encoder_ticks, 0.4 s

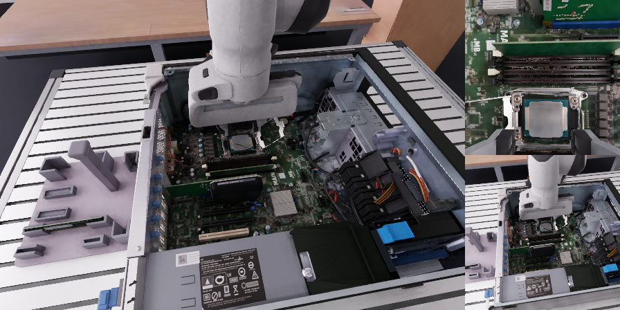R joints 16 7 14 -167 6 174 33, 284 163 80, -3 3 -100, 58 -81 -4, 45. Camera 576 294 434, -51 -27 -82, -47 88 0
2227,2130,2206,147,2118,4024,2421,45

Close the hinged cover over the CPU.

2225,2130,2208,147,2120,4022,2413,46
